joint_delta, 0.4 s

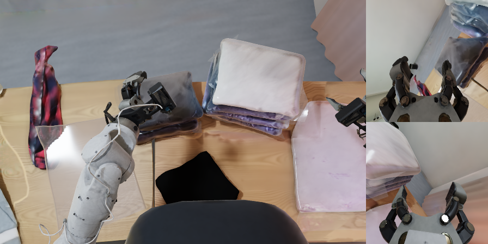R joints -95 -37 115 -95 -90 -38 -15, 497 -443 321, 89 42 -17, 41 -56 72, 105. L joints 70 -80 -69 -121 107 -36 -52, 512 93 318, 87 -31 -39, -50 -48 -72, 78. Camera 180 10 1051, 30 -1 -95, -4 -100 0

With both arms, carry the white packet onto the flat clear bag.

R562566387558411580404488 L452476617545580493477499
